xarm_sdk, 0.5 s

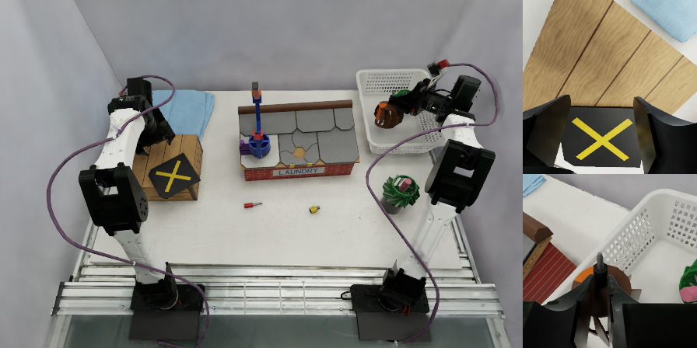R 580 -387 172, 69 70 -17, 64 -71 -30, 14. L 423 370 153, 36 24 -90, 56 -83 0, 69. Camera -157 10 958, 51 3 -86, 1 -100 -4
right.set_servo_cartesian([579.6, -387.5, 171.5, -119.3, -70.2, -16.9])
right.set_gripper_position(139)
left.set_servo_cartesian([422.9, 369.9, 152.5, -180.0, -25.5, 33.8])
left.set_gripper_position(696)

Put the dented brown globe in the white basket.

right.set_servo_cartesian([595.4, -402.3, 118.9, -125.3, -73.1, -13.4])
right.set_gripper_position(0)
left.set_servo_cartesian([422.9, 369.9, 152.6, -180.0, -25.6, 33.8])
left.set_gripper_position(706)
